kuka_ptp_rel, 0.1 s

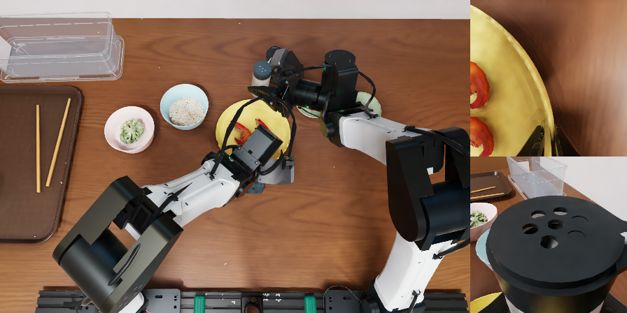R joints 15 118 65 31 -51 -17, 466 -10 142, 40 88 -25, 91 -41 1, 37. L joints -43 107 56 -14 -5 50, 309 -8 23, 39 -23 -89, -92 -2 -39, 6. Camera 61 35 790, 34 0 -94, 1 -100 0

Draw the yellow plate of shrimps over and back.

R: PTP_REL {A1 0.01, A2 0.76, A3 -1.17, A4 5.07, A5 0.01, A6 -6.52}
R: GRIP(0.0)
L: GRIP(2.8)
